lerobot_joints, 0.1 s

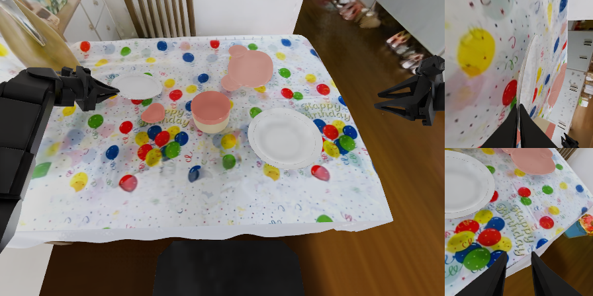R joints -18 43 -10 -81 -40 77 48, 549 -358 123, 52 57 -64, 85 -44 30, 29. L joints 30 -36 -12 68 97 28 -61, 660 343 49, 53 -61 -59, 42 -42 81, 2. Torso joints 100. Base. Camera 215 25 473, 50 0 -86, 0 -100 0
{"right_j1.pos": -18.4, "right_j2.pos": 42.9, "right_j3.pos": -9.9, "right_j4.pos": -81.4, "right_j5.pos": -39.6, "right_j6.pos": 77.0, "right_j7.pos": 48.0, "right_grip.pos": 29, "left_j1.pos": 30.1, "left_j2.pos": -35.9, "left_j3.pos": -11.7, "left_j4.pos": 67.9, "left_j5.pos": 96.7, "left_j6.pos": 27.6, "left_j7.pos": -61.2, "left_grip.pos": 2, "t1.pos": 100.0, "forward.pos": 0.0, "left.pos": 0.0, "turn_left.pos": 0.0}

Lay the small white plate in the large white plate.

{"right_j1.pos": -18.4, "right_j2.pos": 42.9, "right_j3.pos": -9.9, "right_j4.pos": -81.4, "right_j5.pos": -39.6, "right_j6.pos": 77.0, "right_j7.pos": 48.0, "right_grip.pos": 30, "left_j1.pos": 30.1, "left_j2.pos": -37.4, "left_j3.pos": -9.5, "left_j4.pos": 73.9, "left_j5.pos": 99.0, "left_j6.pos": 33.9, "left_j7.pos": -62.1, "left_grip.pos": 0, "t1.pos": 100.0, "forward.pos": 0.0, "left.pos": 0.1, "turn_left.pos": 0.0}
